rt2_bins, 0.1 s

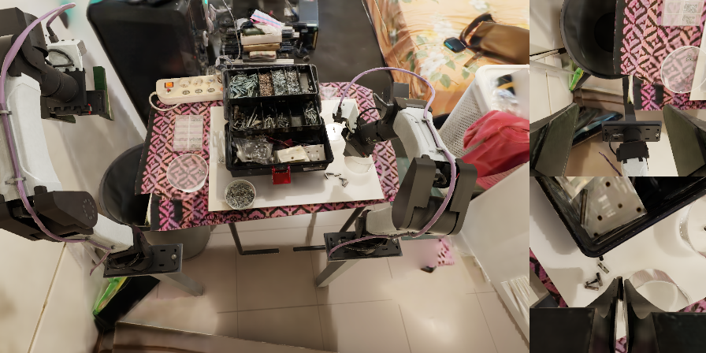R 249 -288 90, 28 55 -78, 87 -49 -3, 6. L 269 352 287, 46 -1 -89, -1 -100 1, 87. Camera -199 -20 836, 46 -3 -89, -7 -100 -1

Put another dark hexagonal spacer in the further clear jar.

0 139 127 130 127 129 122 255 128 128 128 128 128 128 0
